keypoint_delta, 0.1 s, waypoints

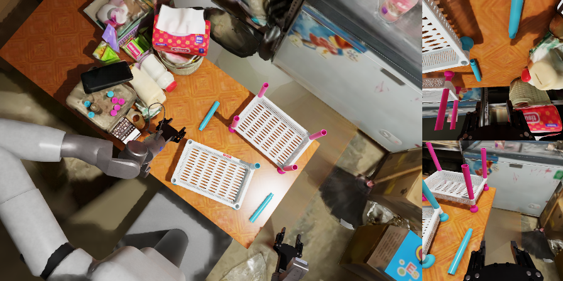R 266 1020 -179, 35 50 79, 91 0 -41, 47. L -120 989 189, 31 80 51, -83 -4 56, 47. Camera 1150, 0 99 14, 100 0 0

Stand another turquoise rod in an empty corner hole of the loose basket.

R500500500496499502504499498 L500502500496499502503500496
